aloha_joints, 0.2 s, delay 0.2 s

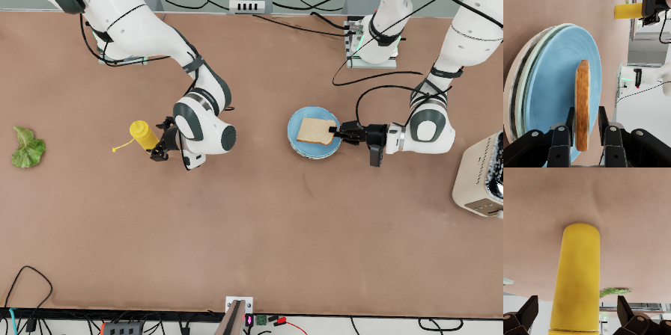R joints 37 43 4 -86 -29 80 -26, 459 -305 116, -24 -78 -58, 96 -26 -4, 88. L joints 3 29 0 -130 -67 103 70, 409 313 87, -25 -90 -35, -10 -34 94, 28. Camera 868 33 1051, -32 0 -95, -1 100 0
[0.050, 0.505, 0.000, -2.273, -1.168, 1.804, 1.216, 0.32, 0.651, 0.757, 0.066, -1.502, -0.511, 1.393, -0.456, 1.00]

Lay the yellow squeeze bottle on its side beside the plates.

[0.088, 0.385, 0.073, -2.258, -1.010, 1.766, 1.130, 0.32, 0.628, 0.671, 0.058, -1.670, -0.536, 1.475, -0.406, 1.00]
